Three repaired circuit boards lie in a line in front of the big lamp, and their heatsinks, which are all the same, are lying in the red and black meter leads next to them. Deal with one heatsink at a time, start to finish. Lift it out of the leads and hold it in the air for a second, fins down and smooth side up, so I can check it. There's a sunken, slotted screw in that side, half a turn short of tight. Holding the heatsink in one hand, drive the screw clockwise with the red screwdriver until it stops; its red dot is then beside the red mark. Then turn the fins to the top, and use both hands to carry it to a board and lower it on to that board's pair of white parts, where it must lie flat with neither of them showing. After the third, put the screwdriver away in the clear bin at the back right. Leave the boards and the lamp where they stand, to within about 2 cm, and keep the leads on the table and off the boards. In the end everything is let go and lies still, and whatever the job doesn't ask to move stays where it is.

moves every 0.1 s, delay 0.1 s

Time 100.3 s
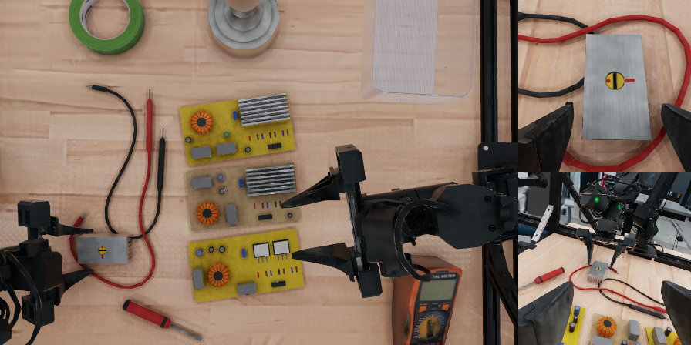C587 R512626235403517484481480596062 L437671223565576506499509400062

L500505501
L501503500
L500502500500501500460
L500500499500500500460
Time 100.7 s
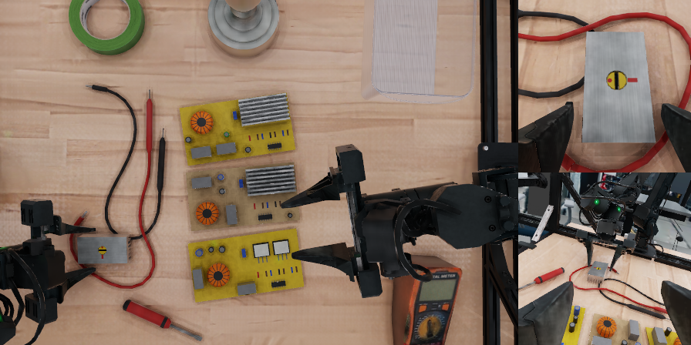C587 R512626235403517484481480596062 L437672223565575506499509400050

L499501500501500500460
L500500500500500500460
L499501500500500500460
L499501500500500501460
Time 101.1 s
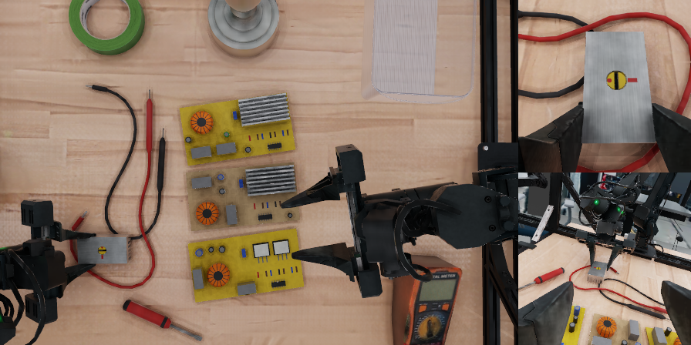C587 R512626235403517484481480596062 L437672223565575506499509400044

hold
hold
hold
hold
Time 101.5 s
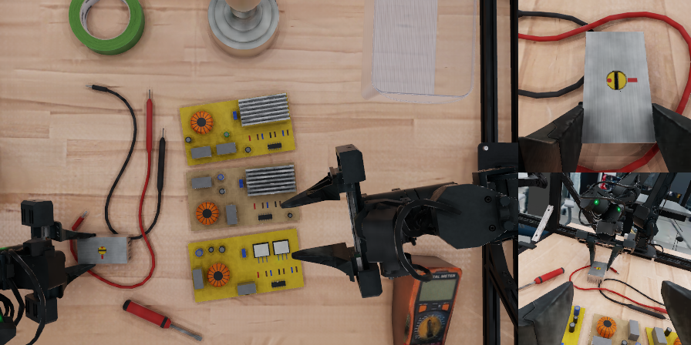C587 R512626235403517484481480596062 L437672223565576506499509400044

R501500500517498504500 L500495501
R500500500534496507500 L500490501
R500500500548494508500 L503479499
R500501500554494508500 L506471499
R500501500553494508500 L513468502499498499490
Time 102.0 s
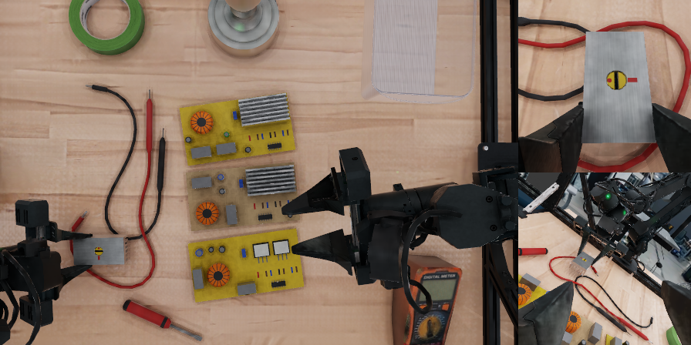C587 R512626235403517484477429566062 L437666223564576506499509400044

R500499500551493509500 L520468502498496499490
R500500500534495506500 L517478501498497500490
R500500500532496506500 L519479502498496500490
R500500500537496506500 L524478503498495500490
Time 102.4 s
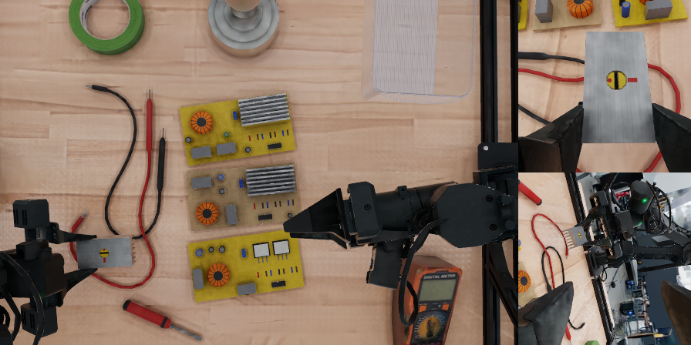C587 R512626235402515484482403517062 L444656224564577508503507400044

R500501500537496506500 L525477503498495499490
R500500499537495506500 L525478503498496499490
R500499500538495507500 L525477503498496500490
R500501500536495506500 L524477503498495500490
